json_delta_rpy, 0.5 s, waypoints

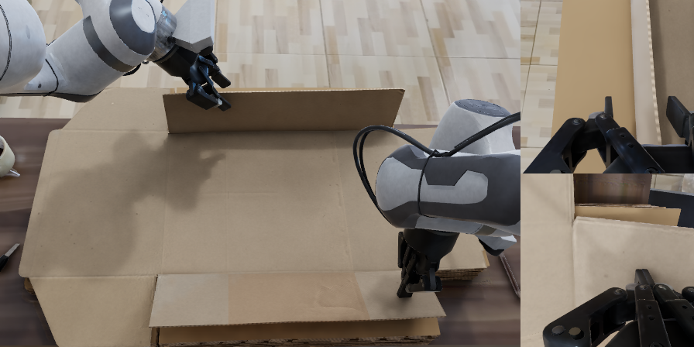R 288 -302 98, -37 9 -92, -93 -6 37, 1. L 659 5 157, 2 -61 -80, -100 -3 0, 55. Camera -5 -22 899, 55 -4 -84, -1 -100 5

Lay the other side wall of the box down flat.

{"right": {"position": {"x": -26.4, "y": -3.1, "z": -38.1}, "rotation": {"roll": -1.1, "pitch": 0.4, "yaw": -0.4}, "grip": 0.00}, "left": {"position": {"x": 32.7, "y": -0.5, "z": 1.8}, "rotation": {"roll": 0.2, "pitch": -1.4, "yaw": 0.8}, "grip": 0.85}}
